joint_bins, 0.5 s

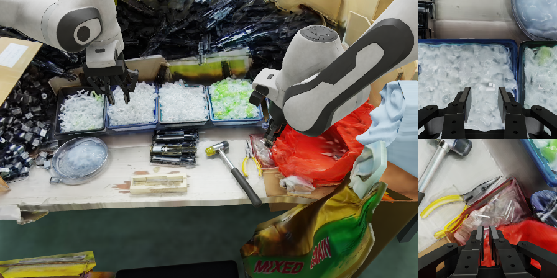R joints 1 22 25 -135 -12 163 -66, 484 -212 65, 10 14 -98, 82 -57 0, 8. L joints -1 45 -29 -86 24 124 98, 648 185 106, -1 0 -100, 0 100 0, 30. Camera -124 -13 727, 69 -4 -72, -8 -100 -2

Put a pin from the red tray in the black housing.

132 134 123 129 121 132 134 24 128 128 128 128 128 128 128 91
